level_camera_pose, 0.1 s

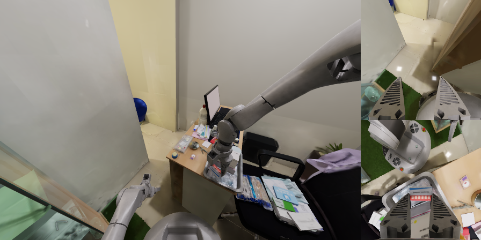R 229 582 355, 6 100 3, -54 1 84, 70. L -213 859 368, -1 89 46, 100 2 0, 119. Base. Camera 643, 0 54 84, 100 -1 0
R557645339506600503446501584070 L447715342499589546600502500119 B500500500

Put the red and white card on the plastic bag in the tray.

R559645339506600503446500584065
